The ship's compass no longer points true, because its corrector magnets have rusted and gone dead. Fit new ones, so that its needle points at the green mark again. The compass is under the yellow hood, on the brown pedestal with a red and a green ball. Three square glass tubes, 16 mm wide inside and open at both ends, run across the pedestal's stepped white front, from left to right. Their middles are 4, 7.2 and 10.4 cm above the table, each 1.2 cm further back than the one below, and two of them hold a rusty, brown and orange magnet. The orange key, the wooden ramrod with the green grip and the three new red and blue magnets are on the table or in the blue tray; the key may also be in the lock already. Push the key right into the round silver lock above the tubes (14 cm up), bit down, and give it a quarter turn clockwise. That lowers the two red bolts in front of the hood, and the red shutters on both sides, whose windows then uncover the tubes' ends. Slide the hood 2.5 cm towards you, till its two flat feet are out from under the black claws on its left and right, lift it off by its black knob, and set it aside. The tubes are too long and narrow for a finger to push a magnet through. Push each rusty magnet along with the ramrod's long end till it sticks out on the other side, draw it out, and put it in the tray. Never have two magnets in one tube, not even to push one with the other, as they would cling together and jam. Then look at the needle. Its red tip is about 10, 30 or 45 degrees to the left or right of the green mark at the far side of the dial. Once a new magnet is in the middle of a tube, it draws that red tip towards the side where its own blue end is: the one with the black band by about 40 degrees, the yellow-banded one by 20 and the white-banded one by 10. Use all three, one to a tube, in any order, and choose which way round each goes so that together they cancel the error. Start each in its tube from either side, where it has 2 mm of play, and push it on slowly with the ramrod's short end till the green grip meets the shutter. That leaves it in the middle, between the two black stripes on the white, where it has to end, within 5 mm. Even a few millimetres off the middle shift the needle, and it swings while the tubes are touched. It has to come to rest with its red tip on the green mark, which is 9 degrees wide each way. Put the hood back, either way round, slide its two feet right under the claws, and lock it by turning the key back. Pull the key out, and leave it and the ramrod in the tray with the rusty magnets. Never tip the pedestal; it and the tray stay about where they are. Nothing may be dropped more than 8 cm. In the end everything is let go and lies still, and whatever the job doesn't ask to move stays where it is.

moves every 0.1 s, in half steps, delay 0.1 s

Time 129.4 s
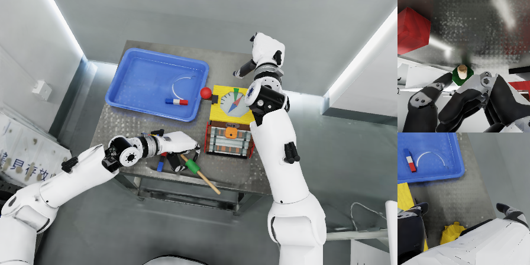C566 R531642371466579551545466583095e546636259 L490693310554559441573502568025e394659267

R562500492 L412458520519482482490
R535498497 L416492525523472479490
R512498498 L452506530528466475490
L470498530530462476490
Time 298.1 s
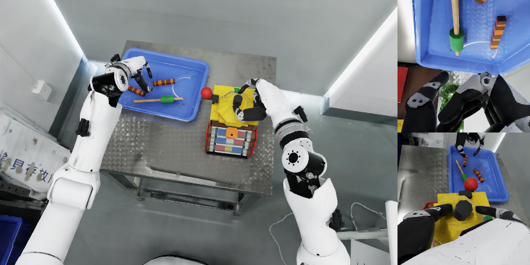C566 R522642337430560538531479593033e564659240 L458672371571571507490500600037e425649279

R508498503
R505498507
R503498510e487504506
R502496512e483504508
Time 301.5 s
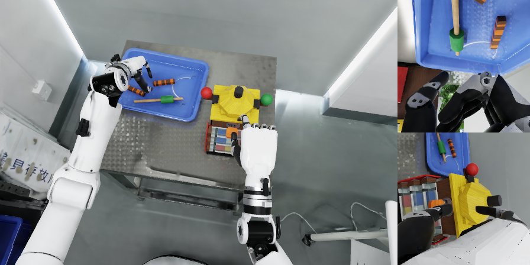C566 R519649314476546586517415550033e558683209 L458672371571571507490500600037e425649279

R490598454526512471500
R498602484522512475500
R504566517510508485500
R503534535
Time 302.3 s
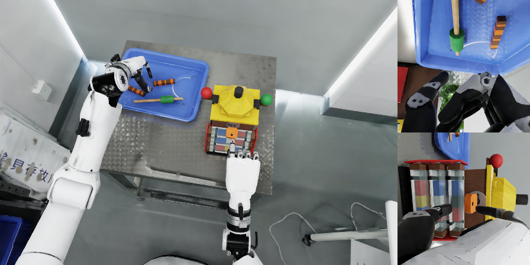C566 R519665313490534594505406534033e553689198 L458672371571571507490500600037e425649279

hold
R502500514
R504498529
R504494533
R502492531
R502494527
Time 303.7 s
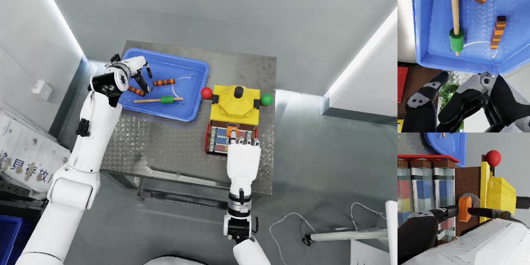C566 R520664322490533594505406533012e552688205 L458672371571571507490500600037e425649279

R500500500500500500493
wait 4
R500500500499500492493
R502500502498500486493
R502500502496500473493
R502500500495500463493
R502500500494498455493
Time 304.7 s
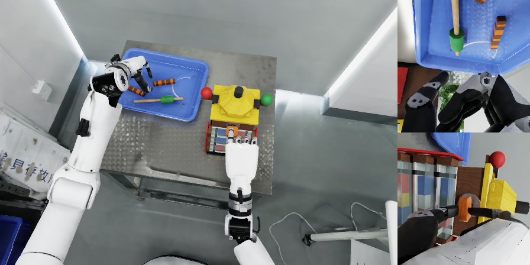C566 R520664322496536593489407536012e556686206 L458672371571571507490500600037e425649279

R504500501493498451493
R504500501493500449493
R504500501495500451493
R504498501495500451493
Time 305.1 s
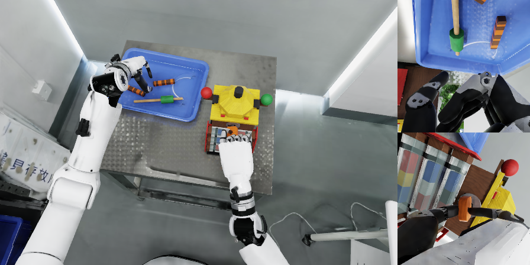C566 R520664322508540591461417539012e564681209 L458672371571571507490500600037e425649279

R504498501493500451493
R504498503493500451493
R504498503495500449493
R504498501495500449493
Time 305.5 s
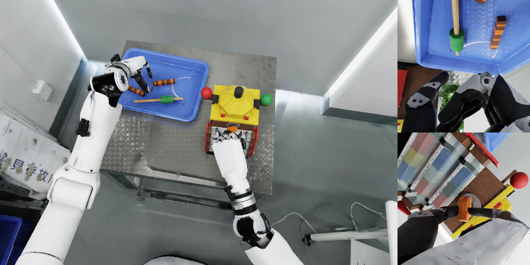C566 R520664322522539590435437543012e571675212 L458672371571571507490500600037e425649279

R504498501493500451493
R504498501493500451493
R504498501495500451493
R504498501495500451493
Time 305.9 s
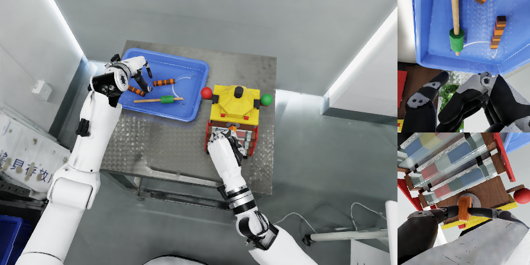C566 R519665322536532588416469545012e576667217 L458672371571571507490500600037e425649279

R504496503493500449493
R504496503494500457493
R504496503497500465493
R502498500497500475493
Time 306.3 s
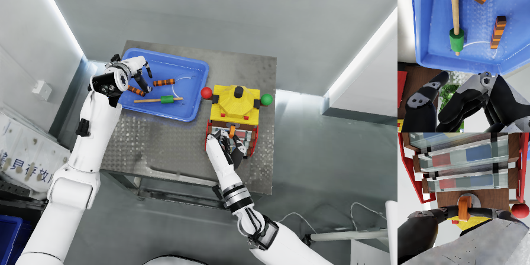C566 R519665322544523587411497546012e578662222 L458672371571571507490500600037e425649279

R502498500498500482493
R502498500499500492493
hold
hold
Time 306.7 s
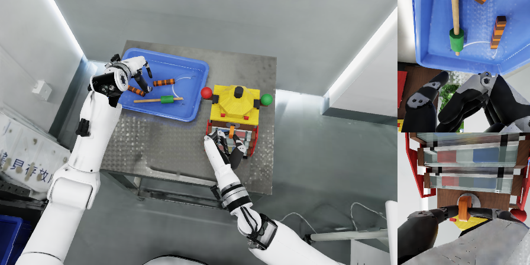C566 R519665322546521586411504546012e578660224 L458672371571571507490500600037e425649279

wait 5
R501498496
R499498494
R499500494
R499500492
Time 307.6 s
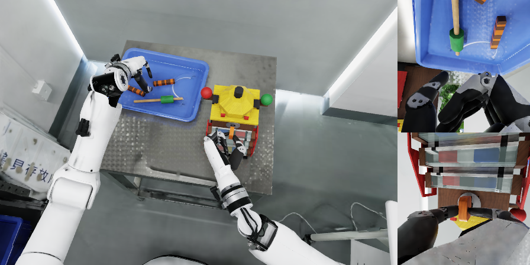C566 R519665321546521586411505546012e579660223 L458672371571571507490500600037e425649279

R497500490
R499500490
R499500490
R499500490
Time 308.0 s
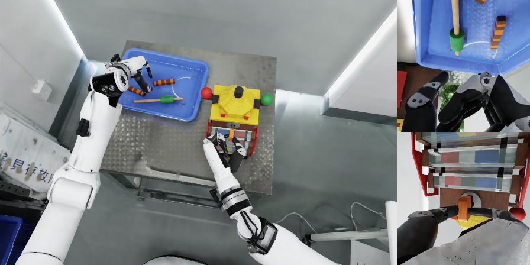C566 R519665320546521586411505546012e579660223 L458672371571571507490500600037e425649279

R499500492
R499500496
hold
hold
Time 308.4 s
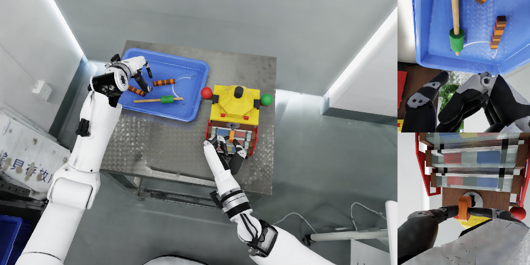C566 R519664318546521586411505546012e580661221 L458672371571571507490500600037e425649279

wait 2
R494500473
R491500448
R487500446
R488498456494498499493
R474476468484498500493
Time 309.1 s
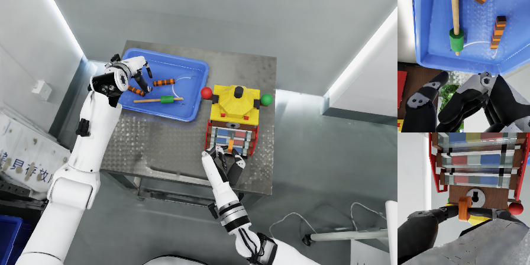C566 R517664309546522586411506546012e580661221 L458672371571571507490500600037e425649279

R463454475478496501493
R448442497479494503493
R446452511477494505493e468446590
R445456519475496505493e467430594
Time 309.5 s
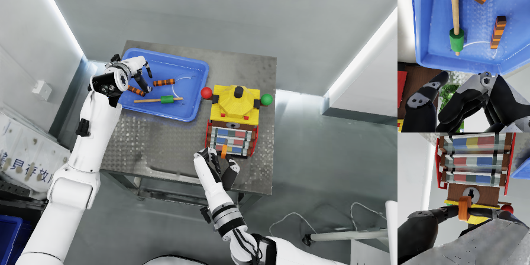C566 R510660306544541580411514542012e575657231 L458672371571571507490500600037e425649279

R450444526477498503493
R433466560473498508493
R417492590466498514493e428424587
R419516606472502514493e428434573
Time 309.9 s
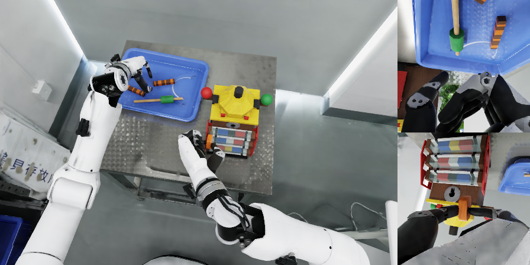C566 R499658316541561568409519538012e565646246 L458672371571571507490500600037e425649279

R434512614484504512493
R439530609486504512493
R439544605486504514493
R452560600488506516493e423476532
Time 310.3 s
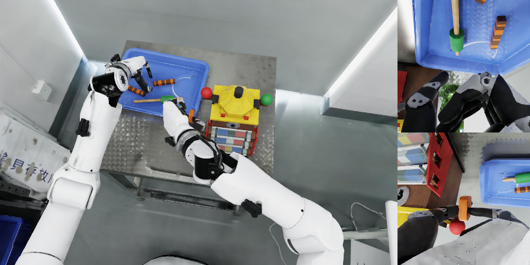C566 R489664339538572559410515540012e551638256 L458672371571571507490500600037e425649279

R464568598490506517493e424476526
R486558591494508515493
R491558578496508516493
R490566543497504510493
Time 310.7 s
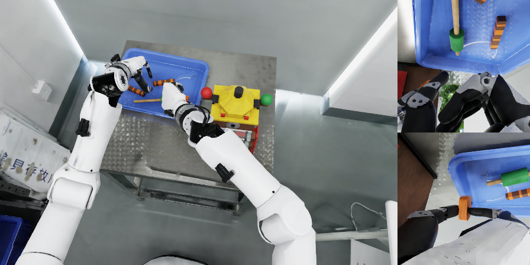C566 R486676356533578553410508544012e538636260 L458672371571571507490500600037e425649279

R491564521499502504493
R487552504
R492542499
R492520499
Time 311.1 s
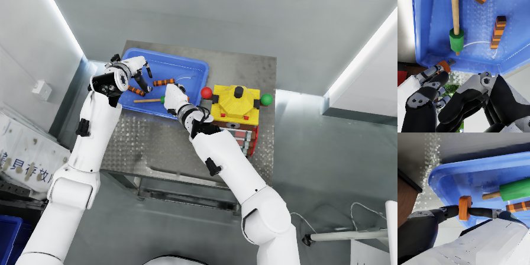C566 R486687360532579552411506545012e531639261 L458672371571571507490500600037e425649279

R494508499
R494500499
R496498499
hold
